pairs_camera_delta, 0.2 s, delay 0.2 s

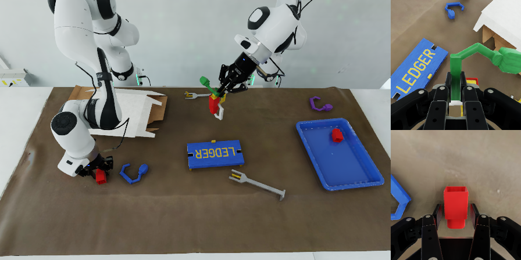R -377 176 919, -3 58 81, -95 24 -20, 48. L 94 -139 861, -61 67 42, -57 -74 36, 14. Camera 876, 2 -58 -82

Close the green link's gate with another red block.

R: position x=+0 y=+2 z=-3 rotation rx=+0.1 ry=+0.0 rz=+0.1 grip=-5 | L: position x=+0 y=+0 z=+0 grip=-13
